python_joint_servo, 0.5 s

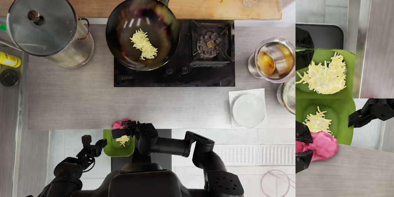R joints -14 -16 80 -109 24 63 41, 133 119 43, -8 42 -90, 99 15 -2, 16. L joints 46 44 -22 -95 53 11 4, 19 259 -79, 25 -30 -92, 0 -95 30, 2. Camera 299 0 1095, 1 -4 -100, 0 -100 4
right.servo_j([-0.245, -0.280, 1.397, -1.910, 0.411, 1.099, 0.714])
right.gripper.move(0.016)
left.servo_j([0.806, 0.761, -0.379, -1.657, 0.933, 0.195, 0.062])
left.gripper.move(0.002)

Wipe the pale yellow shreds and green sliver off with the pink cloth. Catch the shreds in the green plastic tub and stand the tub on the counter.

right.servo_j([-0.297, -0.544, 1.273, -2.003, 0.335, 0.940, 0.791])
right.gripper.move(0.000)
left.servo_j([1.066, 0.911, -0.254, -1.678, 1.004, 0.028, -0.042])
left.gripper.move(0.000)
